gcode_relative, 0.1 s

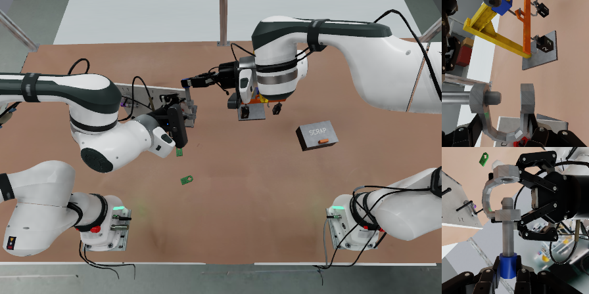R 371 132 406, 3 97 -24, -73 19 66, 22. L 328 153 321, 71 -40 -58, -66 -9 -75, 60. Camera -53 19 935, 36 1 -93, -1 -100 -1

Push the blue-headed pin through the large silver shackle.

T1 G91 G1 X0.0 Y0.0 Z0.0 A0.0 B0.0 C0.0 S0.0
T2 G91 G1 X-0.8 Y0.0 Z-0.1 A0.0 B-0.1 C-0.1 S20.8
